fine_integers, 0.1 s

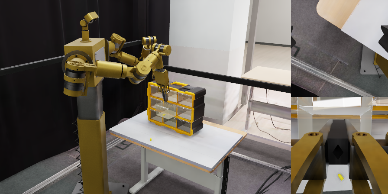R 462 41 247, 17 25 -95, 82 -58 0, 0. L 359 482 197, 4 -2 -100, 3 -100 2, 91. Camera 518 -1773 921, -10 93 -34, 99 11 0
46157,4148,24725,-26397,-13644,-4018,0,35895,48241,19719,31200,429,572,9100

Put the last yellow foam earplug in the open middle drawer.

44602,1969,25002,-26089,-14561,-3665,0,35878,48265,19703,31202,406,568,9100
